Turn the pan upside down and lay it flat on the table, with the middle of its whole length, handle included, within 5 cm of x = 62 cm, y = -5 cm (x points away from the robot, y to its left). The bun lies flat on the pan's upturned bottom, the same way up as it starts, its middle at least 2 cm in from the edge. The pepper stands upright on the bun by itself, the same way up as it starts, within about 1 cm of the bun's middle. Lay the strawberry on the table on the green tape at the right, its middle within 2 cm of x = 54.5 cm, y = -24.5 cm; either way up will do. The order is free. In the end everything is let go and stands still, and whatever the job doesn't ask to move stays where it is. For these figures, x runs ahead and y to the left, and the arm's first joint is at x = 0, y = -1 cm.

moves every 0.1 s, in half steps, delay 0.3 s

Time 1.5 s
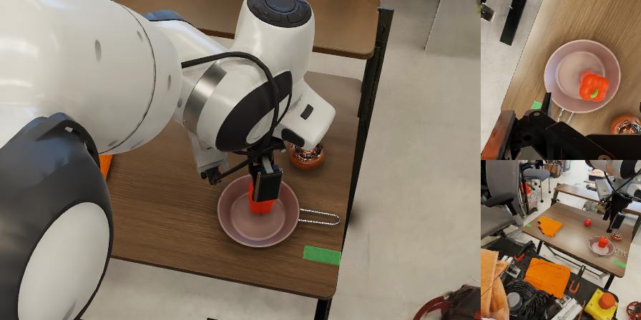C558 R505712372493600500479499598088e457575291

R513512514500512496500
R509496512501508498500
R505494507501506498500
R503496504
hold
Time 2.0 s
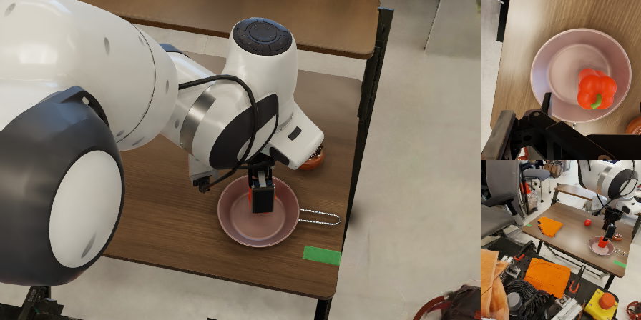C558 R508726376500600499492501600088e456585301

hold
hold
hold
hold
hold
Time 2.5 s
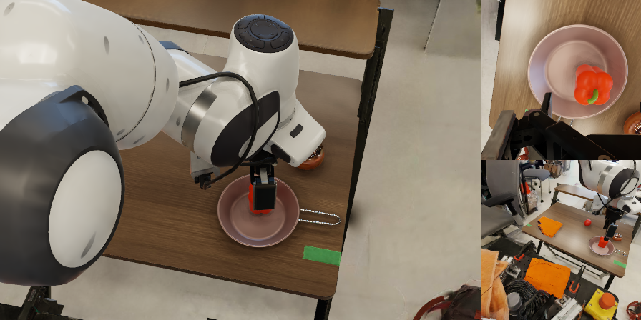C558 R508725377500600500493500600088e456585301

hold
hold
hold
hold
hold
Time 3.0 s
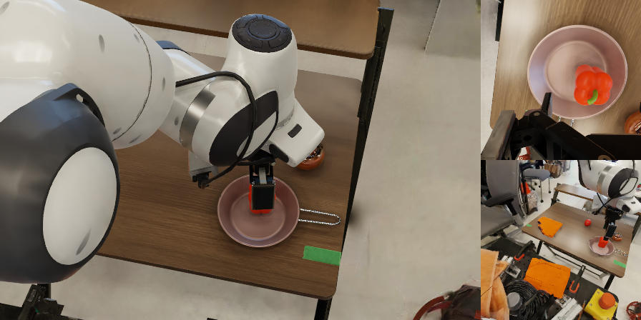C558 R508725377500600500494500600088e455585302

R504502505500510500487
R513508510500518500487
R516534513500520500491
R516560516500518500500
R513574514500510500500
R511578513
R511566513
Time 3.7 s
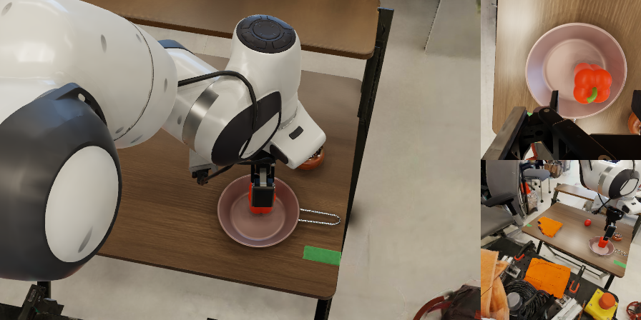C558 R509726377500600500502500600075e455587303

R508550514
R506530515
R506514515
R504504514506500501460
R502502513506500501460
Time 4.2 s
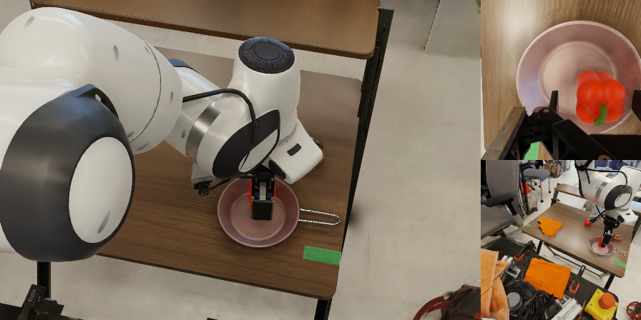C558 R510738377501600497505503600076e456595308

R502502508503500502460
R499502506503500502460
R500502504503500502460
R498504503502500501460
R497504501502500501460
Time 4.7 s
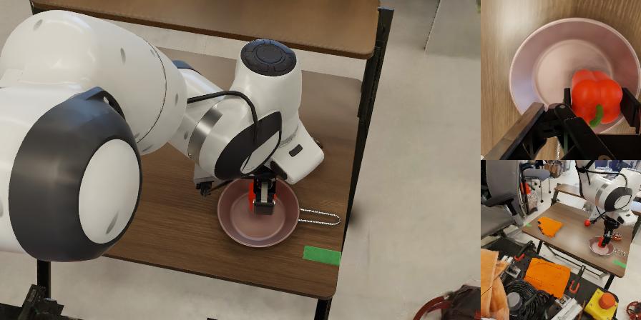C558 R511739378501600499505501600048e457596308

R497504501502500501460
R497504501502500501460
R497504501
R497504501
R497504501
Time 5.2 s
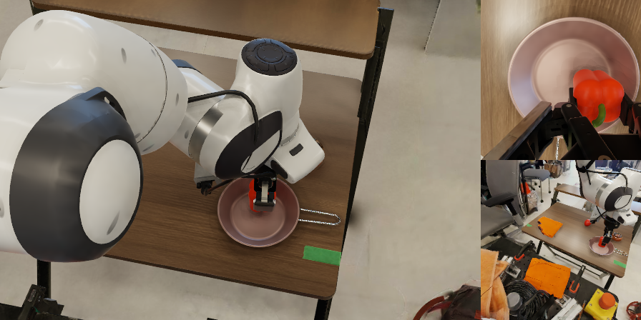C558 R511738379501600499506501600042e457596308

R497504501
R497482501
R497458498
R494422524
R489388549
R479400596
R472426633
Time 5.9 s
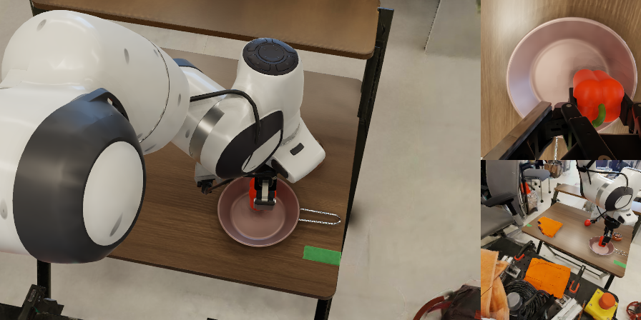C558 R511737380500600500506500600042e457596308

R474476641
R482524639493498496490
R493568599492498493490
R504592562492498493490
R510584531493498496490
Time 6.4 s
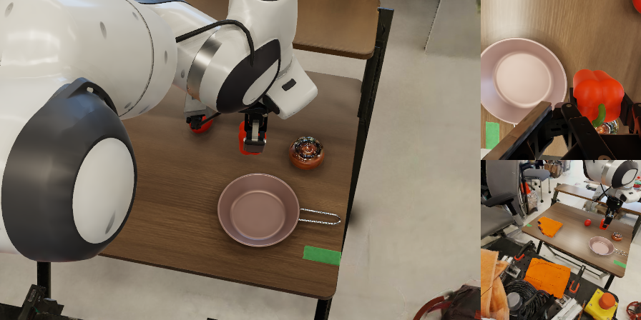C558 R506722400498600503506497600042e456596309

R512564516495498497490
R510538510
R507524508
R502510508
R501504507
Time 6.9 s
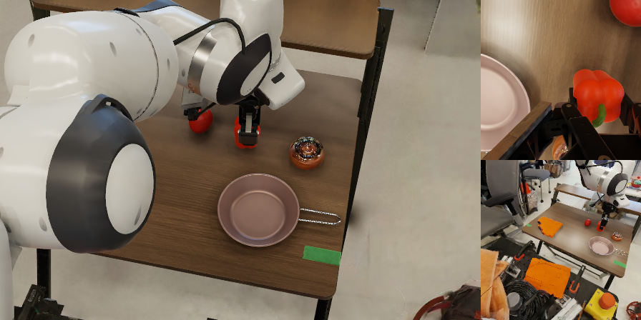C558 R505736409499600501505499600042e457612316

R500500504
hold
hold
hold
R499498502498500499534
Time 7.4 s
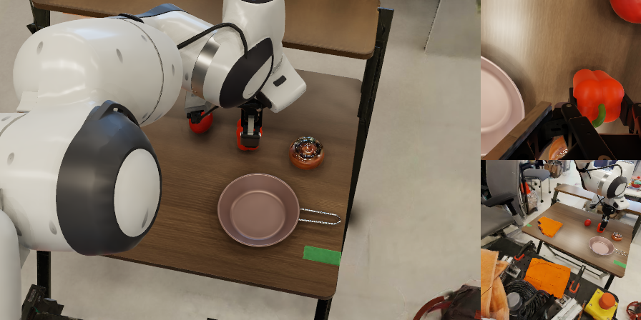C558 R506738410500600501505499600042e458615316

R500498500498500499534
R500498500498500499534
R501498498498500499525
R500480496497500501516
R501460494497500501506
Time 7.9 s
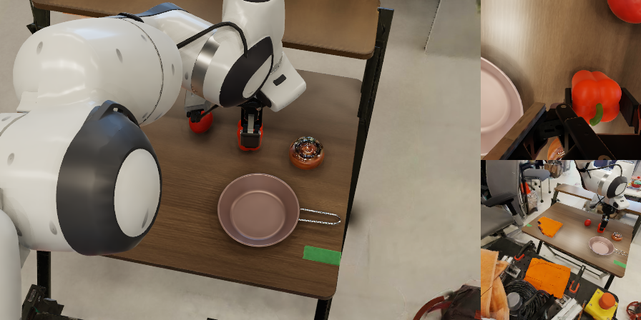C558 R506738410500600501505499600055e458615316

R514422478497500505500
R525388459496502511500
R551382421496504523500
R570388388498504533500
R582422360501502544479
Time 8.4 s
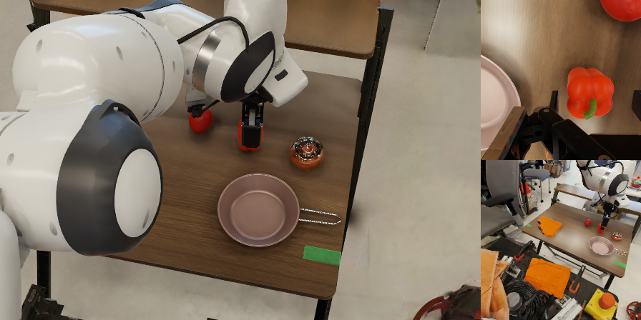C558 R507734411499600502506498600076e459613315

R581452351502502549479
R575478354506502551482
R568494362507502550492
R559514377509502546500
R554530391508500543500
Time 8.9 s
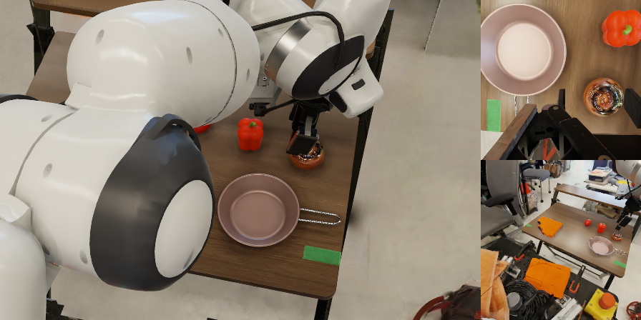C558 R524719394479598502512501599058e471602307

R538554420507500533500
R527574448507498524500
R509574480506496515500
R497564498504494509500
R492538507502494505500
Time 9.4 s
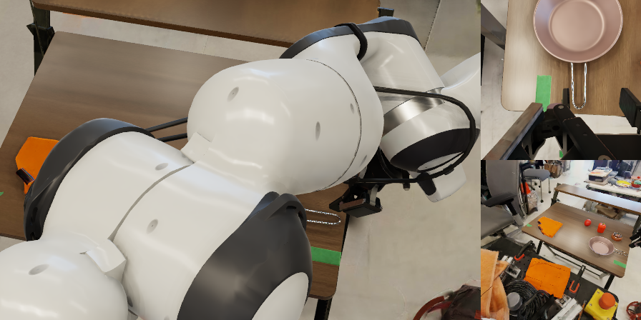C558 R539723370455589507517501599054e488604299

R494516510501494503500
R498502508
R498496503
R498496499
R496498495
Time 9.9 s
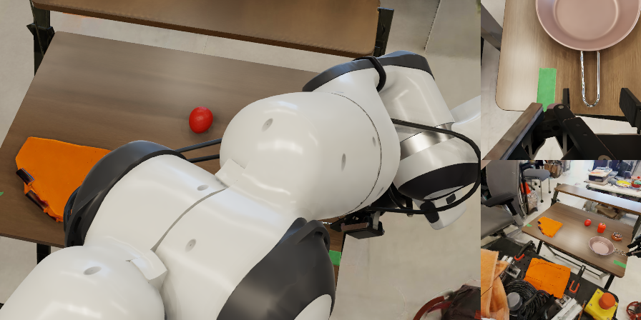C558 R539733369451587507516501599054e493612299

R496500495
R496500495
R496500495
R496500495
R496500495
R497502494
R498502495
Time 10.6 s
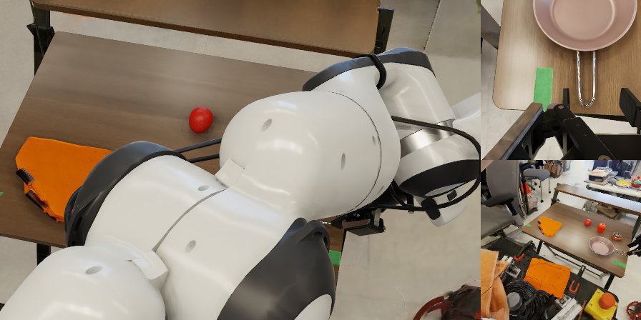C558 R540733370451587507516500599054e493612299

R500502496
hold
hold
hold
hold
hold
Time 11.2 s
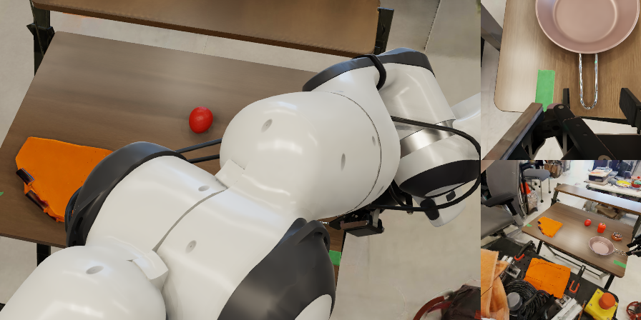C558 R539733369450586507515501599054e493612299

hold
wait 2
R492516502
R485532503501502498500
R477546503
R475556504
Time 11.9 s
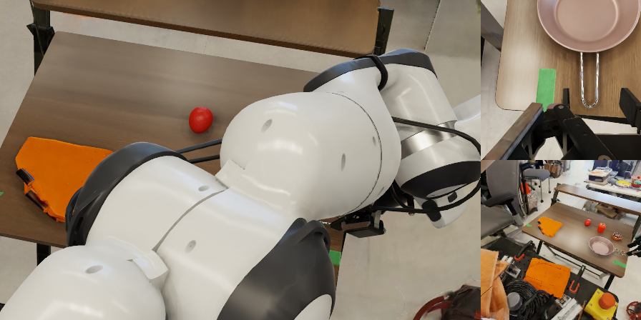C558 R539733369450586507514501599054e493613299

R477552503
R480542503
R489524503
R495512502
R499502502503502499460
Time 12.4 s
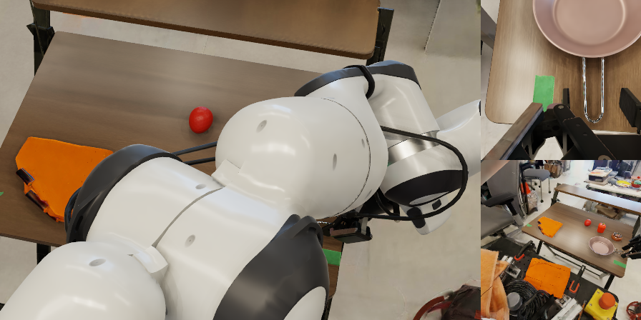C558 R535740369449586506514501599054e492615301

R499500502503502499460
R499500502503502499460
R499500502503502499460
R499500502503502499469
R499500502503502499479
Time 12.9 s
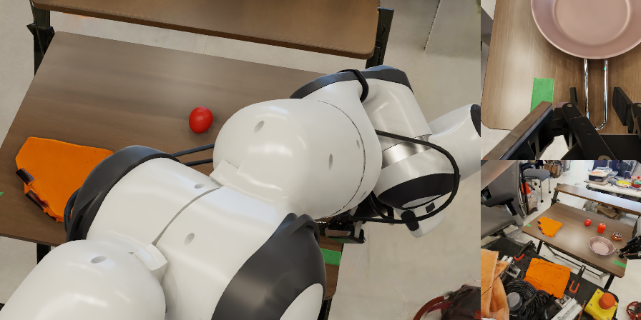C558 R534743369450586506514501599036e492617302

R499500502503502499478
R499500502503502499478
hold
hold
hold
hold
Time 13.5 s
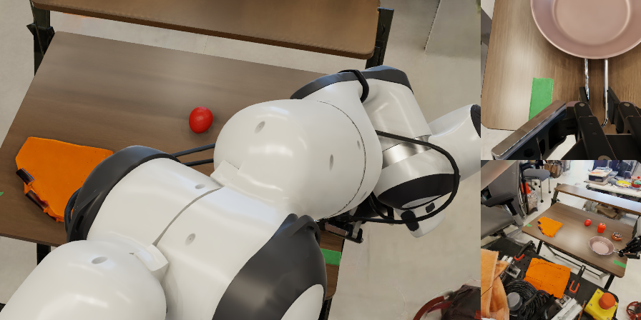C558 R534743370450586507515501599022e492617301

R499480497498500492490
R499462497497500485490
R497424496493502471490
R495390493489502457490
R492360486485504446490
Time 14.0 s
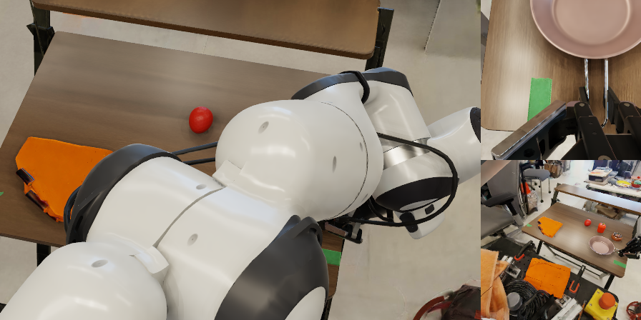C558 R535742370451587509516499599022e491614301

R486342481482506437490
R481340476480510429490
R480348470480512425490
R481362469480514420490
R484374471480516418490
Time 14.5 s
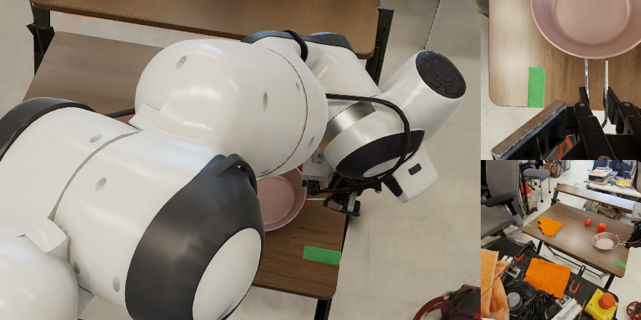C558 R537726373480598505515498599022e476596301

R490390476479516410490
R498400483480516404490
R505418491479514394490
R513430501476512386490
R524446514476510379490
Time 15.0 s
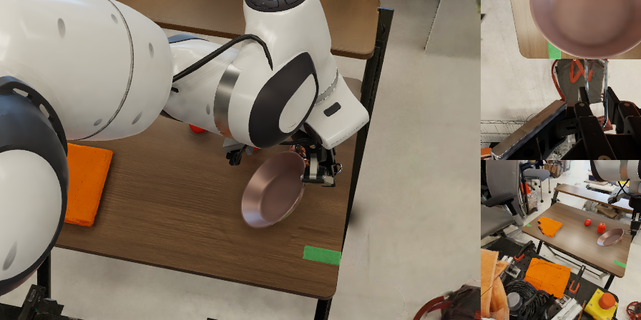C558 R533704368531595491521502598022e447582298

R532454525473510373490
R534454533473506380490
R534452546476504388490
R527446559481500407490
R518446563486498426490
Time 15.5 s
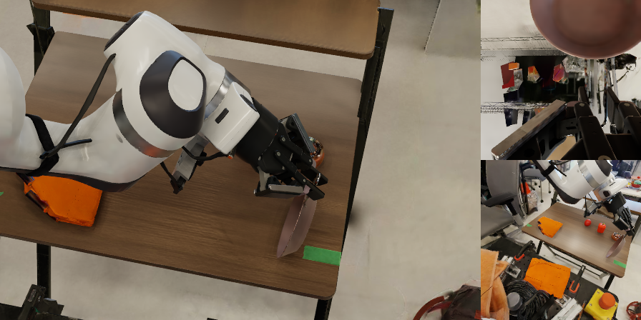C558 R530701361575561473530505595022e415597304

R511446563494496449490
R503444561499494465490
R496442557502494476490
R490442554504496481490
R485446551504496484490
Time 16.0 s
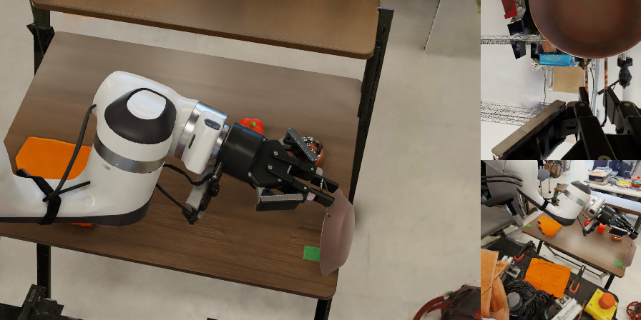C558 R535702360591522466534505594022e402627309

R484450549504496484490
R483454548504496484490
R484454546504496484490
R484454546504496484490
R484454546504496484490
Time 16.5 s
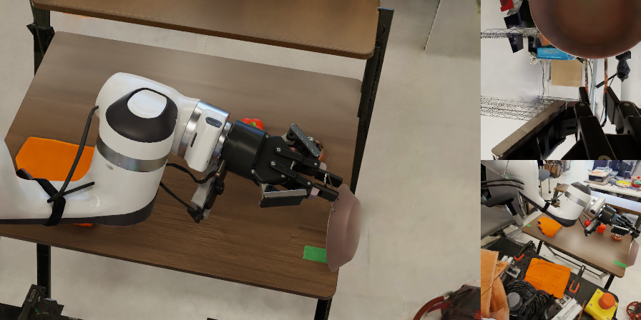C558 R536701361592519466534504594022e402630309

R484454546504496484490
R484454546504496484490
R484460541502496488490
R489474528502498492490
R497488514
R503496504
R503498502
R503498502
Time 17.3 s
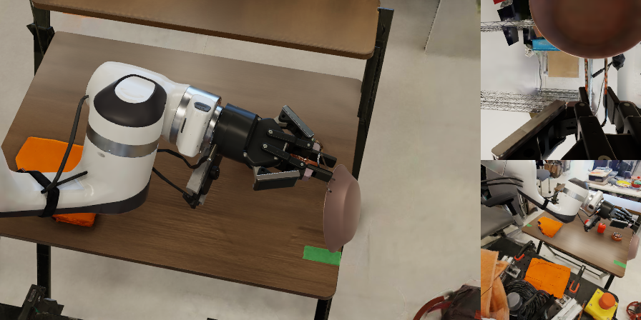C558 R533695367594515468532501595022e401630309

hold
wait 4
R484514507
R467526514
R444540522
R425554524
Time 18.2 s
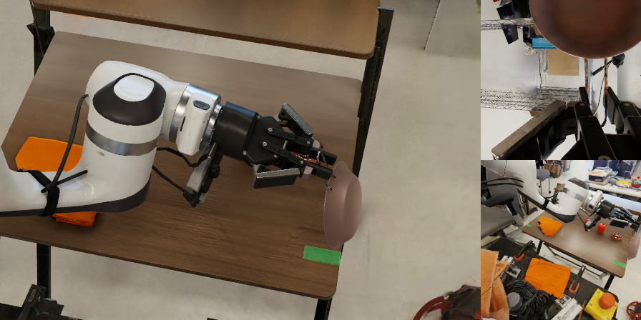C558 R533695367594514468532500595022e401631308

R412560526502500505490
R407560526503502511490
R408556525506502517490e494480494
R409552523510504524490e497466496
R411552519511504529490
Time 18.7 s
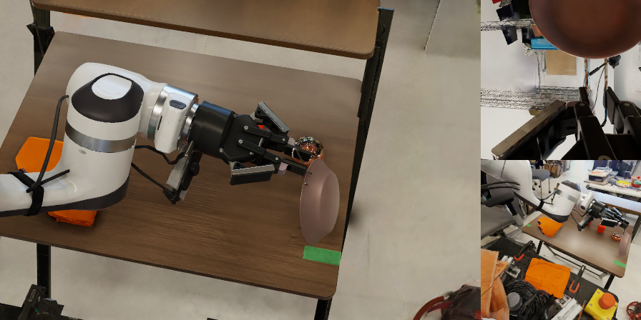C558 R524700372594513469531500595022e399633308

R408556517512506536490
R402568516512506541490
R397574516511504543490
R397578516510504544490
R397580516510504544490
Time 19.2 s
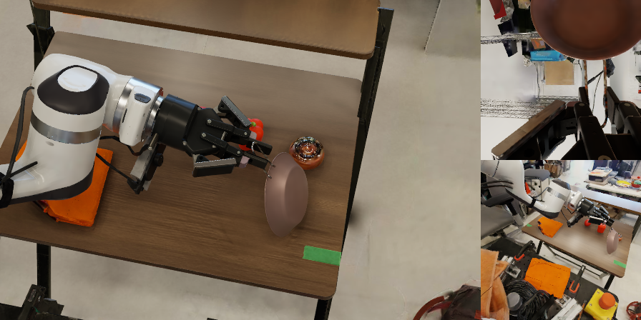C558 R510705378593520470530499595022e397632306

R400582515510504544490
R402584516509504546490
R406588516509504546490
R411590517509504546490
R414592519509502546490
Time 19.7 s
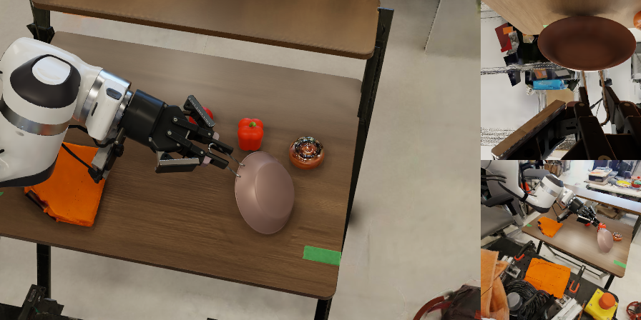C558 R495714382589537473531497595022e397627306

R416594519510502547490
R419592519509502546490
R421590518509502546490
R427584516508500543490
R432580515509500542490
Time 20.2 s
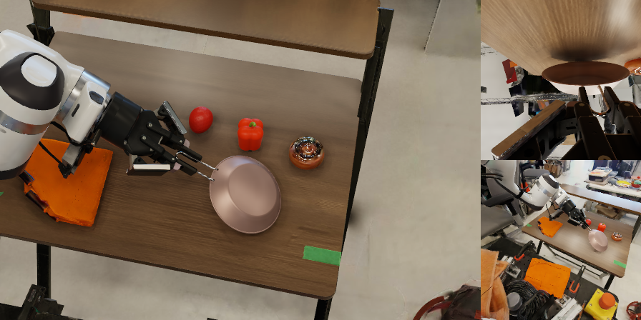C558 R482726386581553474532498595022e399625307

R440572510506500538490
R445564508506500535490
R456550505502500529490
R463538500502500526490
R469528499500500521490
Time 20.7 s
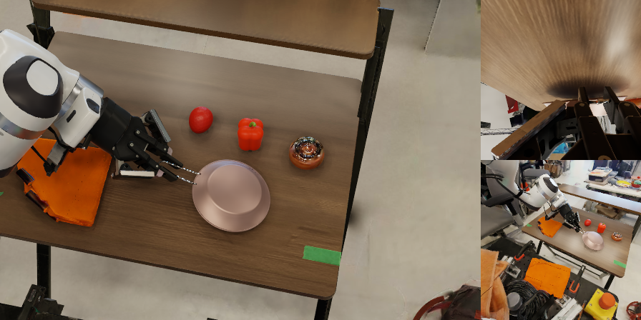C558 R474737389572566477532497595022e402625308

R472524496500498521490
R474522497499498518490
R475522495499498518490
R476522494499498518490
R476522494499498518490
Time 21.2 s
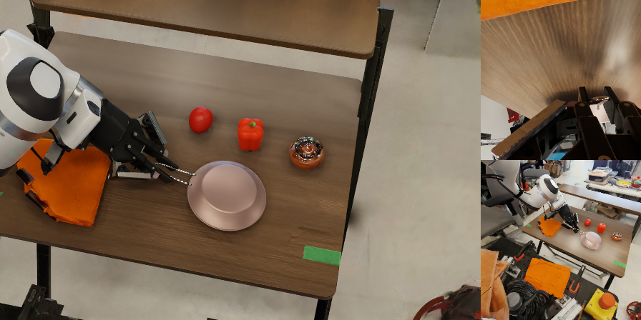C558 R472740390569569478533497594022e403625309

R476520494499498518490
R476520494499500518490
R476520494499500518490
R476520494499500518490
R479520493499498518490
R479520493497498517490
R482518492498500515490
R483516490499500513490
R483516490498500512490
R484516491498500512490
R484516491499500511490
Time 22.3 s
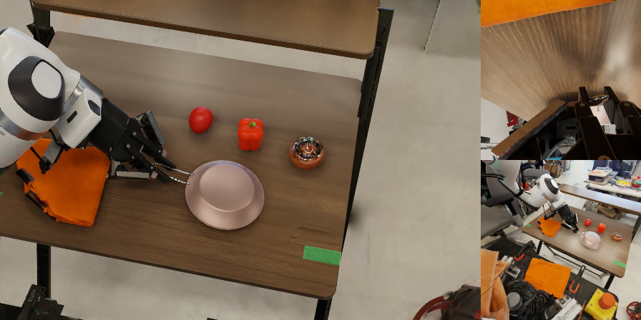C558 R471741391567571478533498595021e403625309

R484516491499500511490
R484516491499500511490
R484516491499500511490
R484514491499500511490
R484514491499500511490
R487512490499500511490
R489512491500500509490
R490510492500500509490
R490510492500500509490
R491510491499500506490
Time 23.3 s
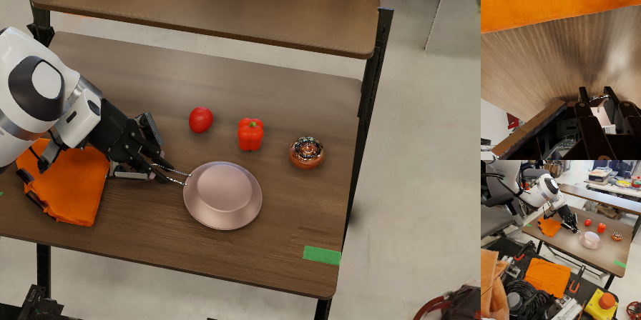C558 R470741390566572478533499595021e404624309

R497510496499500506534
R503510499499500506534
R503508499499498506533
R502506501499498506524
R501482503501498507515
R498460503501500507505
R507428520504500521500
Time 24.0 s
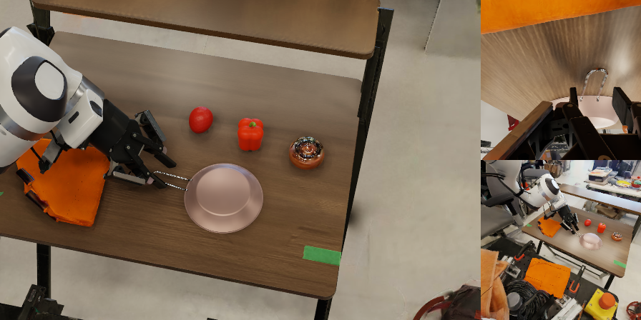C558 R470742390565573478533499594045e404624310

R519400536509500533500
R538408560515500554500
R550424578522500572500
R556458588524500580521
R553486594525500583521
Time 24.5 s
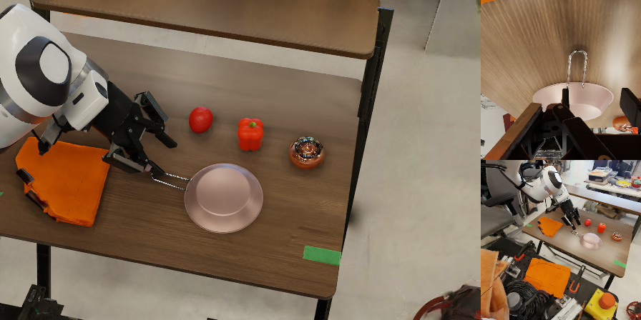C558 R471734396559579481532499595055e409618310

R540508589524498573517
R527526584520498562508
R509542562515496543500
R494554543508496527500
R486552522501496514500
